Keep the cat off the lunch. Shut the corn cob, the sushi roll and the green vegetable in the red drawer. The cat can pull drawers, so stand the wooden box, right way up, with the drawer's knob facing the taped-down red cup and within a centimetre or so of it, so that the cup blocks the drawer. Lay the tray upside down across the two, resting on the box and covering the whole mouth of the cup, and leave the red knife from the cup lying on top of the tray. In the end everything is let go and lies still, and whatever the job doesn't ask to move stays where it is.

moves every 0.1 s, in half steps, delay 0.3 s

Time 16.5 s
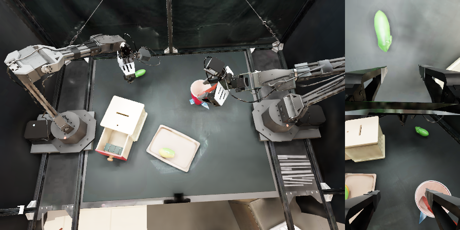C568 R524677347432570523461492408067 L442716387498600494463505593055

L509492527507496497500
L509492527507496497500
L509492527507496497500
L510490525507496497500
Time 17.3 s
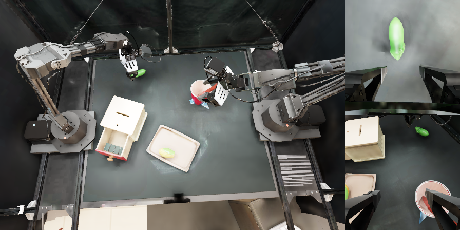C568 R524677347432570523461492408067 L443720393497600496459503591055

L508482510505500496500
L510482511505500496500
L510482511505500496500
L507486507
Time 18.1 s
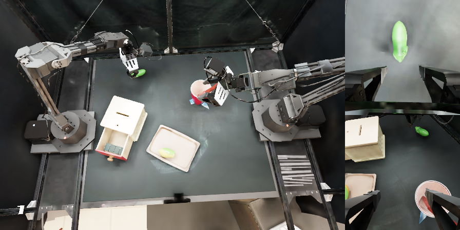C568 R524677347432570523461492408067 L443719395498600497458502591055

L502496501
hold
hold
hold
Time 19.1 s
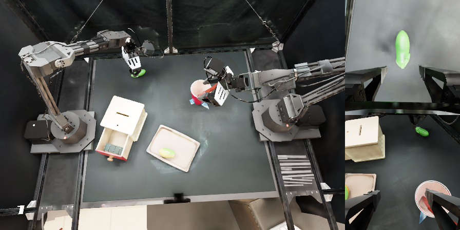C568 R524677347432570523461492408067 L447720398499600499458501591055

L501544496
L498532492
L495526490
L494522487495500504500
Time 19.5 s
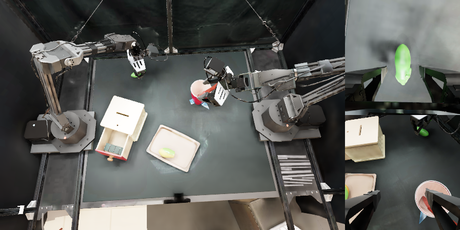C568 R524677347432570523461492408067 L451727400500600499458500591055

L494520487495500504500
L493518488497500505460
L493518488497500505460
L497514491498500503468
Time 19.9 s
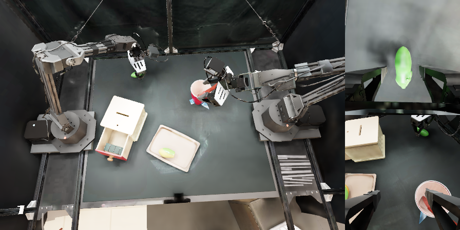C568 R524677347432570523461492408067 L451729400500600500458500591055

L498510492497500501483
L497510493497500501484
L499506494499500502484
L497506493497500501484
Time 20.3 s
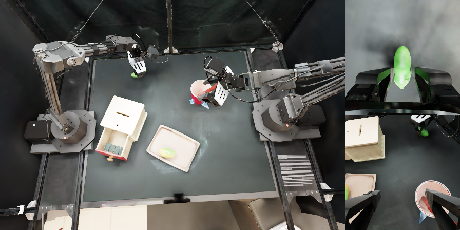C568 R524677347432570523461492408067 L451730399499600499458500591027

L497506493
L497460493
L499414494
L496390466502508501490
L500382445507514497490
L496408428509518497490
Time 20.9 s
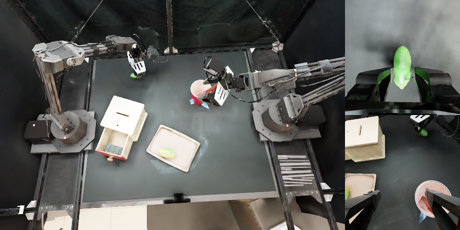C568 R524677347432570523461492408067 L450728398497600497457502590027

L490438424507516497490
L486452426506516499490
L489468455506508499490
L490470453506510499490
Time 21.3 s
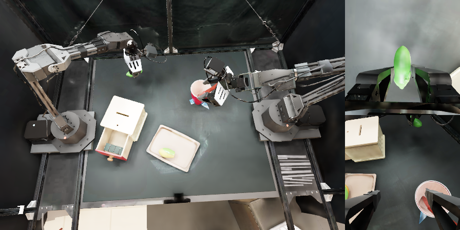C568 R524677347432570523461492408067 L449712388497600499465500594027

L487470444506512499490
L486466429506514499490
L492474450503510499490
L489478450503510499490
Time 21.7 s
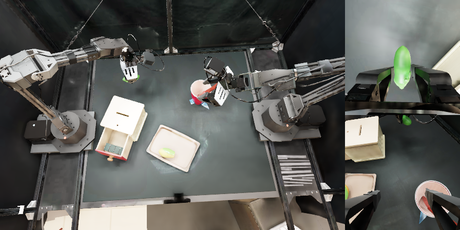C568 R524677347432570523461492408067 L447707377497600501472498596027

L486478441504512501490
L486474426504516501490
L491480449504512501490
L489484450504510501490
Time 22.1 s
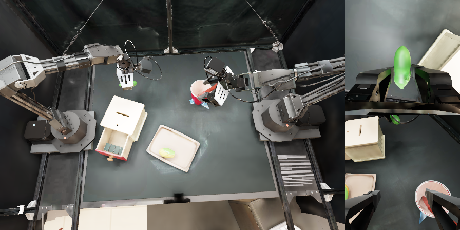C568 R524677347432570523461492408067 L445703367498600503479497598027

L485486442504510501490
L484482425506516499490
L492488447503512499490
L489492450503512499490
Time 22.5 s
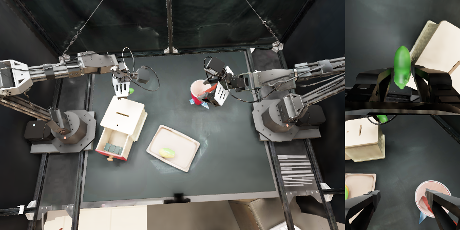C568 R524677347432570523461492408067 L443700356498600505486494599027

L485492442504510501490
L485490424504516501490
L490494446503512502490
L489496450503512502490
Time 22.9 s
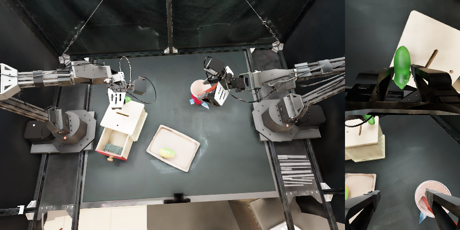C568 R524677347432570523461492408067 L441698345499600507494493600027

L487498444504512501490
L486498426506516502490
L491498449503512502490
L489500450503512502490
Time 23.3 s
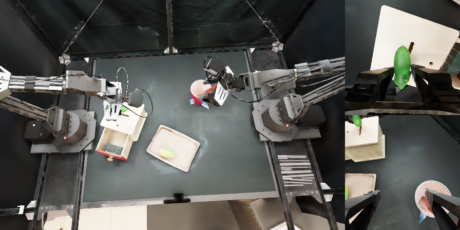C568 R524677347432570523461492408067 L439697334499600509501491600027

L487504444504510501490
L486504429506516502490
L491502449504514501490
L492506461504510501490
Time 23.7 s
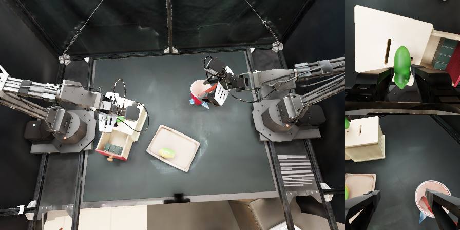C568 R524677347432570523461492408067 L437697323500599511509489599027

L495508468504506501490
L495508468503508502490
L496508473503506502490
L497508479503504502490
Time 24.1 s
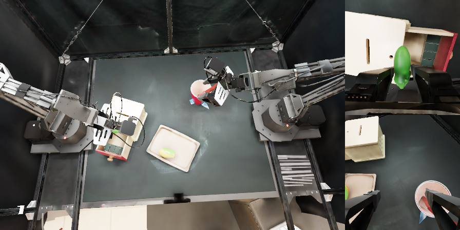C568 R524677347432570523461492408067 L435697313501599513517487598027

L498508482
L498506484503504502490
L500506486
L502506487504502501490
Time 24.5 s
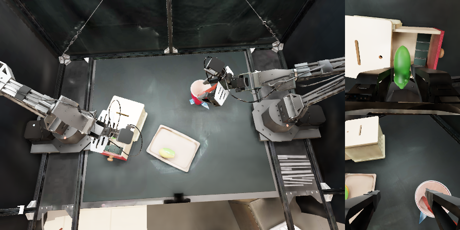C568 R524677347432570523461492408067 L434698308501599514521486597027

L502506487
L503504492
L506502499
L506502502
